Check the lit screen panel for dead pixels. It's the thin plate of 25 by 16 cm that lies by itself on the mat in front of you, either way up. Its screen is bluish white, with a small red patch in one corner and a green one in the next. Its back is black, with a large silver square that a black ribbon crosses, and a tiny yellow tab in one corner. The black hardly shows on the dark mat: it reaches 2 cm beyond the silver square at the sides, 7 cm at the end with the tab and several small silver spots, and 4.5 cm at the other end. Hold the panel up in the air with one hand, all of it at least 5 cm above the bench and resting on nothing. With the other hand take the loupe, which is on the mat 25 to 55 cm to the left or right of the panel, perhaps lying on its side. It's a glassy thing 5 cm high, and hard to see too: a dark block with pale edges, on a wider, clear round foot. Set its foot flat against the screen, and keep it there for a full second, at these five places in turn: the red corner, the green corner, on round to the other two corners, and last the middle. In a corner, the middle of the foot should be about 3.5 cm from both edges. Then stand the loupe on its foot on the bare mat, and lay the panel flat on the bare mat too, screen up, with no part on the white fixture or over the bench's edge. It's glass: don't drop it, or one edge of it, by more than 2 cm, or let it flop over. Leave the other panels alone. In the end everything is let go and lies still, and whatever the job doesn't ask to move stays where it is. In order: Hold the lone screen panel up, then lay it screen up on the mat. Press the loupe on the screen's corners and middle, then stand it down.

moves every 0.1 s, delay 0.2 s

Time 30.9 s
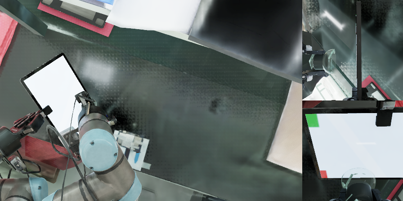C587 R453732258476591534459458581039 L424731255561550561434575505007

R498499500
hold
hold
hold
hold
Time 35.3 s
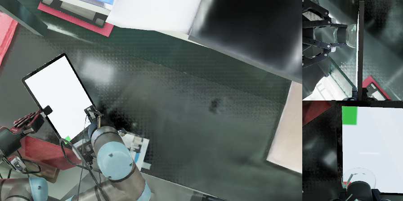C587 R454749249468589534459455579039 L424731255561550561434575505007

R487484485501502500490
R487485485
R486485485502502500490
R486485486
R486484486
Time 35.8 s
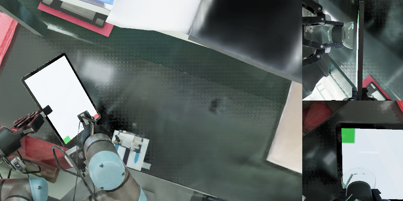C587 R450744245469588535460454579039 L424731255561550561434575505007

R486484485
R486484485502501500490
R486484485
R487485485
R485491488
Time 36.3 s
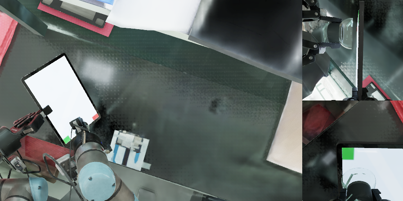C587 R446741241470588536460454579039 L424731255561550561434575505007

R484497490
R487500494
R490502496
R493501499
R496501500
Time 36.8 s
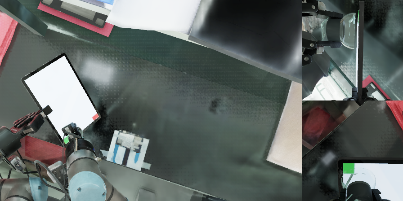C587 R442738237470588537461453579039 L424731255561550561434575505007

R497501500
hold
hold
hold
hold
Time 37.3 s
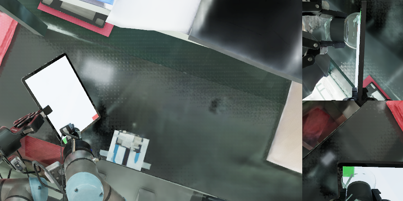C587 R440739237470588538461453579039 L424731255561550561434575505007

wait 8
R503496501
R507492501
R510489503
R514487506499499499490
R515486508498499498490
R516486509497498498490
R516486510497498498490
R515486510497497498490
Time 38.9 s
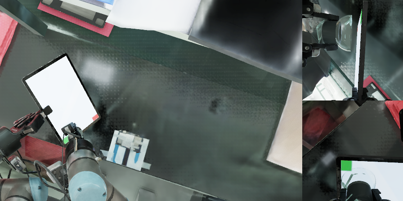C587 R443736238470588537460453579039 L424731255561550561434575505007

R512490508497498498490
R508493506498499498490
R505497503
R503499502
R502500501
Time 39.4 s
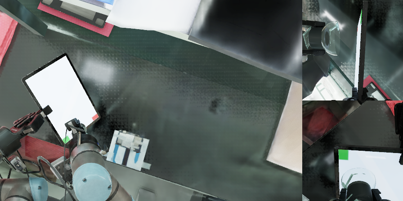C587 R446732240470589534457456579039 L424731255561550561434575505007

R502500501
R502500501
hold
hold
R496496507
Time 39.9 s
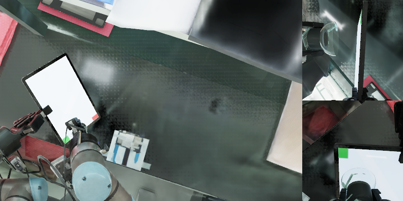C587 R447732241471590533457457579039 L424731255561550561434575505007

R484485526
R468471550
R452459574
R442454590
R442456591
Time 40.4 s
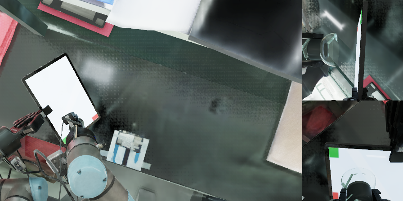C587 R445730244472590533457457579039 L424731255561550561434575505007

R451465577
R466477553
R479487532
R489493517
R494497508
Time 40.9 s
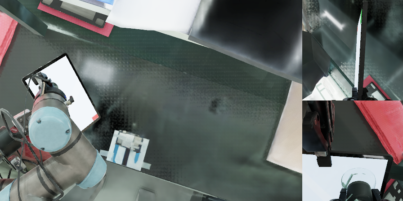C587 R429717270472590533457457579039 L424731255561550561434575505007

R497499503
hold
hold
hold
hold
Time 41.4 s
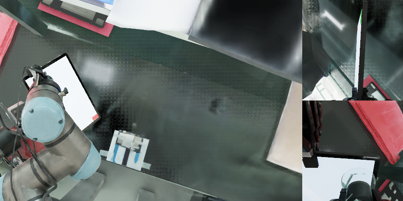C587 R427716273471590533457457579039 L424731255561550561434575505007

hold
hold
hold
hold
hold
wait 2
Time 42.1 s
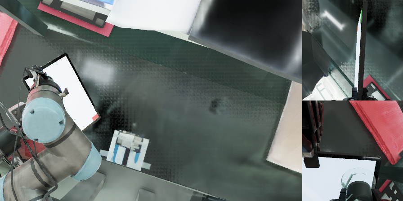C587 R427716273471590533457457579039 L424731255561550561434575505007

hold
R495503500
R489505500501500499490
R485508500
R486509500
R489509500
R492508500
R495506500
R497505500
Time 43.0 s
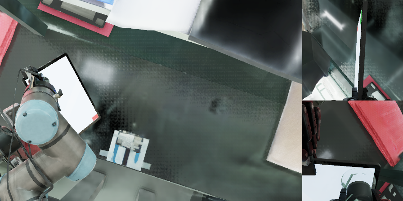C587 R423717273472590534457456579039 L424731255561550561434575505007

R498504500
R499503500
R499503500
R499502500
hold
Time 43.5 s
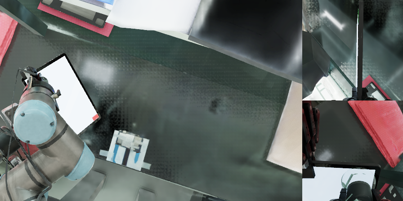C587 R422718273472590534457456579039 L424731255561550561434575505007

hold
R500501500
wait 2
R500500500
R500500500
R499500500
R503498501
R507496502
R511499505
R514502509
R515505512
R515508514499500500490
